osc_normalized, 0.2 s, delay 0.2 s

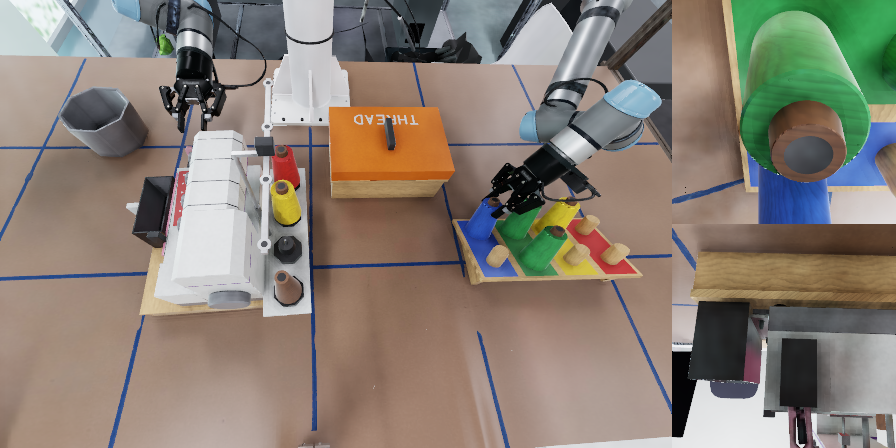R 327 -264 215, 97 1 -26, -2 100 -5, 45. L 499 441 113, 29 -50 -81, 94 -2 35, 49. Camera 801 6 705, -41 7 -91, 6 100 5

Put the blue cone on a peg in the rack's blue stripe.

[0.000, 0.000, 0.000, 0.000, 0.000, 0.000, -0.02, -0.002, 0.000, -0.002, 0.000, 0.000, 0.000, -0.61]
